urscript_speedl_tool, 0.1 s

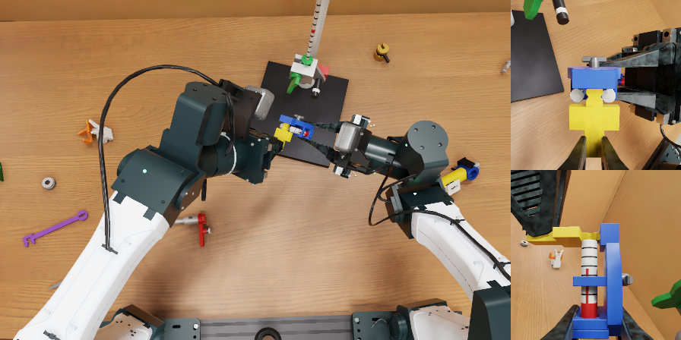R 88 665 293, -93 3 36, 31 -42 85, 25. L 32 635 255, 70 62 36, 70 -50 -51, 11. Camera 928, 0 95 32, 100 0 0

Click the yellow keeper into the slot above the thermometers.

speedl(in_tool([0.000, 0.000, 0.000, 0.00, 0.00, 0.00]), a=5) # right
rq_move(255) # right
speedl(in_tool([0.027, -0.003, 0.010, 0.02, 0.03, 0.00]), a=5) # left
rq_move(255) # left
